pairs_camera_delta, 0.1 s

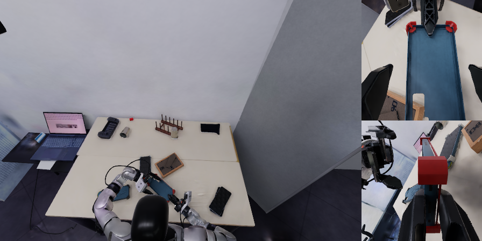R -61 430 897, -76 -46 46, 37 28 88, 13. L -142 372 887, 81 53 25, -54 84 -3, 82. Camera 1036, 2 -70 -71

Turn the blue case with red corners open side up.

R: position x=+1 y=-1 z=-1 rotation rx=+0.5 ry=-0.4 rz=+0.3 grip=-13 | L: position x=+0 y=+0 z=+0 grip=+1
